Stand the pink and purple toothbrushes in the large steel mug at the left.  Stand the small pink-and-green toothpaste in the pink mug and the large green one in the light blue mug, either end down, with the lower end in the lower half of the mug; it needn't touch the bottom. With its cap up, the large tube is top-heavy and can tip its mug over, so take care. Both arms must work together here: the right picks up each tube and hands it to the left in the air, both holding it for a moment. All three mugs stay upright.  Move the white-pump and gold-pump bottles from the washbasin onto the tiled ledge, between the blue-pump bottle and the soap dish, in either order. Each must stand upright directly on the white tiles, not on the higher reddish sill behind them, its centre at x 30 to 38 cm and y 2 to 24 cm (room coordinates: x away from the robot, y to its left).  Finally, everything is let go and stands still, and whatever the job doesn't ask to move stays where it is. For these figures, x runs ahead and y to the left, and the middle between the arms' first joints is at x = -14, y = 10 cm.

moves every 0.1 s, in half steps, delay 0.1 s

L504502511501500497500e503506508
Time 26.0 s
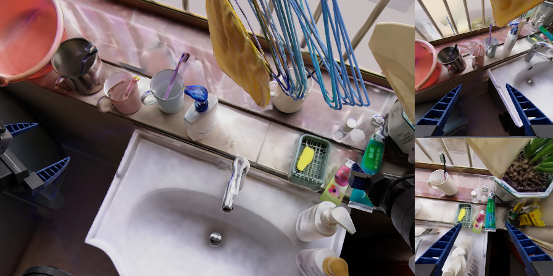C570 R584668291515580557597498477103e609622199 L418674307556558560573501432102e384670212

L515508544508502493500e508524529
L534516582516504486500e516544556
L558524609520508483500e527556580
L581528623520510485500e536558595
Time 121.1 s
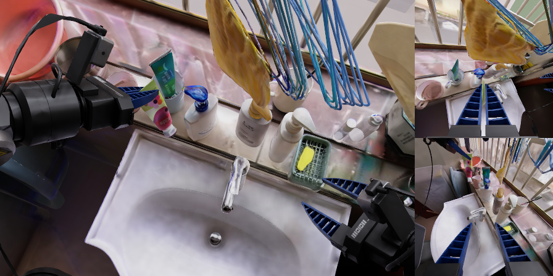C570 R544650277440557556568500573053e605605175 L475644321570557544570458442006e376617250

hold
hold
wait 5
L498502507e500500500
L488504521505500503494e501502502
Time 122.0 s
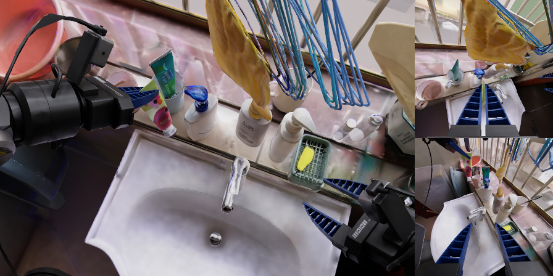C570 R545651277440558555568501573053e605605175 L474645321569557544570459442006e376617250

L475510540512502504494e501504502
L464516556518502509494e499504503
L451524569518500511494e499506504
L441532575520500515494e500506506
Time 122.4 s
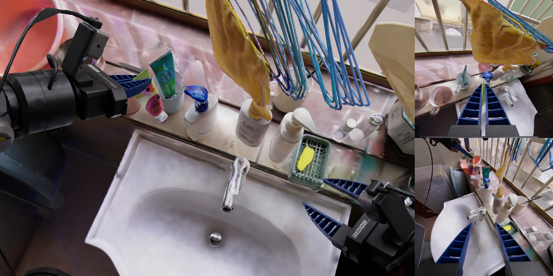C570 R545651277440558555568501573053e605605175 L468647332567556549571471436006e376618251

L433538577520500516494e500506506
L431542572519500519494e500506506
L430544563517500520494e500506506
L437540553515500518494e501504504
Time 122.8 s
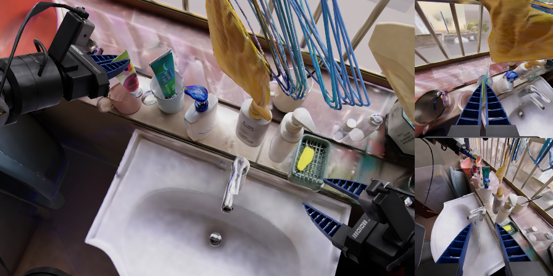C570 R545651277440558555568501573053e605605175 L454655346560556557573491432006e376619252

L448534539511498515494e501504502
L468520523508498510494e501502502
L486508509e501500502
L495502504
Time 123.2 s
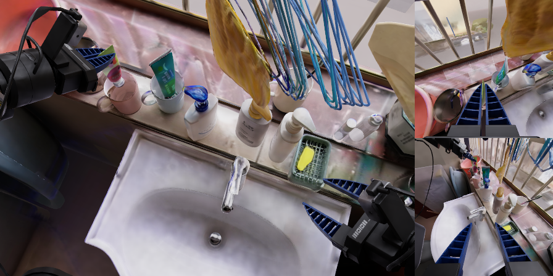C570 R545651277440558555568501573053e605605175 L448660351556557560573500432006e376620252

hold
hold
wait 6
L504508501500502500494e501498504
L511530503499504498494e503498509
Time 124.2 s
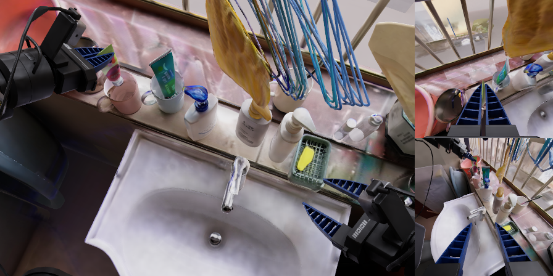C570 R545651277440558555568501573053e605605175 L448660351556557560573501432006e376620253

L519558500497506497494e508496516
L516582499497504497494e509496520
L510594499e510496522
L496600495e510496522
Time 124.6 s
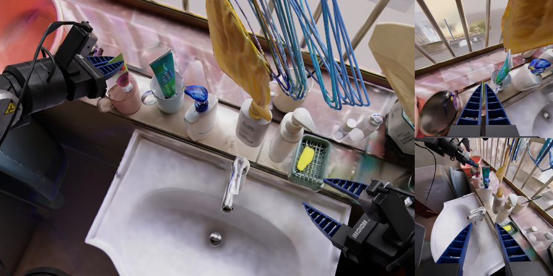C570 R545651277440558555568501573053e605605175 L450674352559556559571499430006e377619256

L487590494497496503494e511494520
L478574497497492505494e507494515
L488546496e505496509
L496520495e501500504
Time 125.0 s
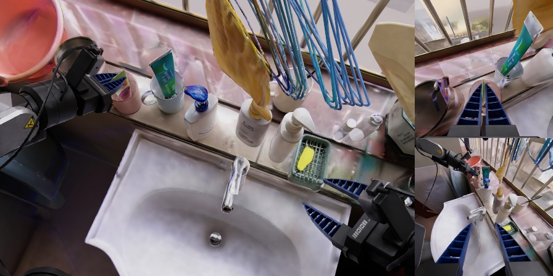C570 R545651277440558555568501573053e605605175 L447689351555558560573500432006e379618258

hold
hold
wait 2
L502500499500500500534
L502500499500500500534
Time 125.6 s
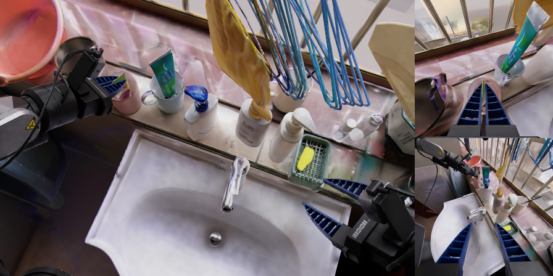C570 R545651277440558555568501573053e605605175 L447689351556558560573500432013e379618259

L500500500500500500526
L502500499500500500507
hold
hold
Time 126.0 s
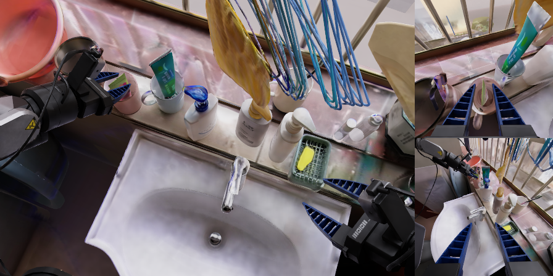C570 R545651277440558555568501573053e605605175 L447689351556558560573500432039e379618259

hold
L496488495
L493478492
L491472492
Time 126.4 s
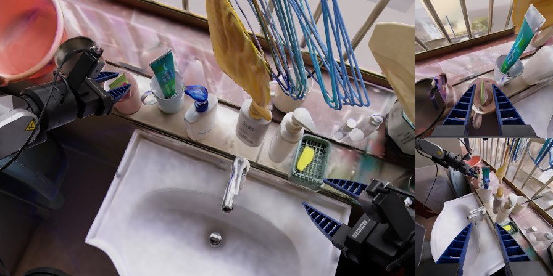C570 R545651277440558555568501573053e605605175 L447687351556558560573500432039e378618257

L491474492
L494482496
L497492497
L497500499
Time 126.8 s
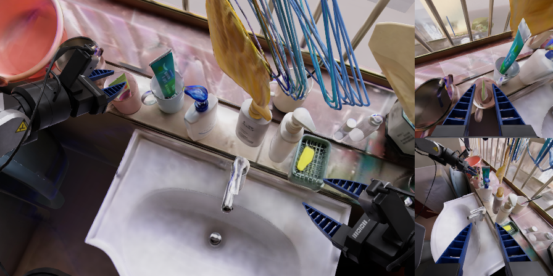C570 R545651277440558555568501573053e605605175 L446683350556557560573500432039e377619254

hold
hold
hold
hold
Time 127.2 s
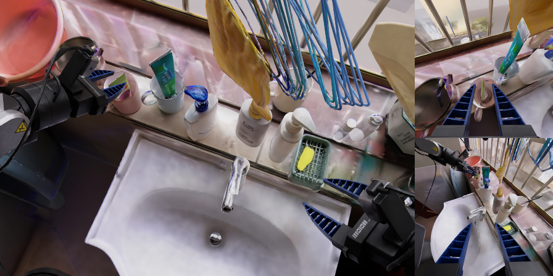C570 R545651277440558555568501573053e605605175 L446684349556558560573500432039e376620252

L496494495e494506489
L484476478499500498500e484516463
L469454458e475526432
L453446446e475530413
L449448448e482526415
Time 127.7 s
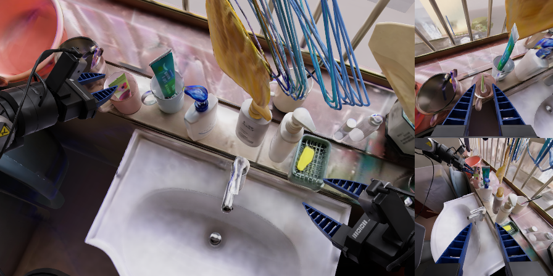C570 R545651277440558555568501573053e605605175 L440677342556558559573499432039e373624244

L460462463503500501500e491516442
L482482485e496506474
L499496496
hold
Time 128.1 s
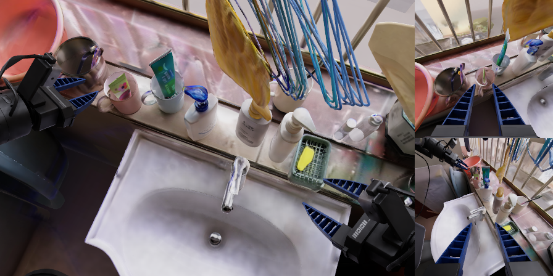C570 R545651277440558555568501573053e605605175 L434672338556557560573500432039e371626235

hold
hold
hold
hold
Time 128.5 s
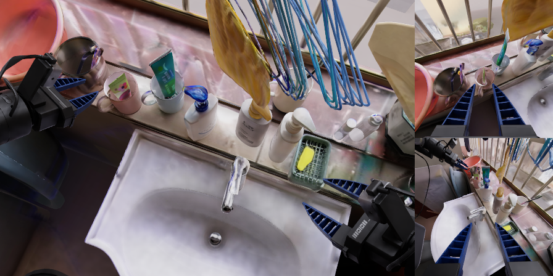C570 R545651277440558555568501573053e605605175 L434672338556557560573500432039e371626235

hold
hold
hold
hold
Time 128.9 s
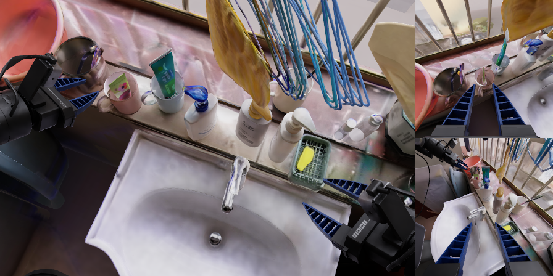C570 R545651277440558555568501573053e605605175 L435672338556557560573500432039e371626235

hold
hold
hold
hold
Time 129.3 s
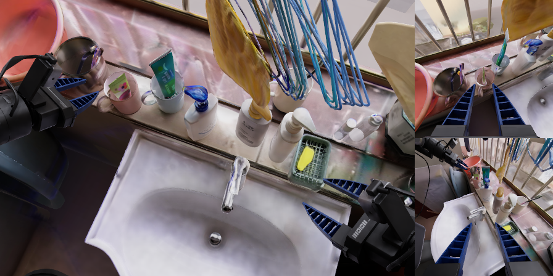C570 R545651277440558555568501573053e605605175 L435672338556557560573500432039e371626235

done
